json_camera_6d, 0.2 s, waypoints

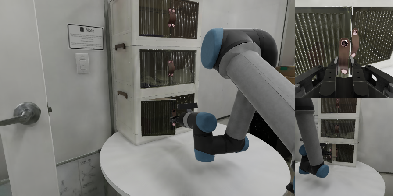R 152 111 974, -28 6 96, 96 -7 28, 21. Camera 471, -1 -98 -21
{"arm": {"position": [0.152, 0.111, 0.974], "rotation": [-0.088, -0.995, 0.036, 0.956, -0.074, 0.282], "gripper": 0.021}}

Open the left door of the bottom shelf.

{"arm": {"position": [0.139, 0.123, 0.915], "rotation": [-0.060, -0.997, 0.043, 0.983, -0.052, 0.178], "gripper": 0.000}}
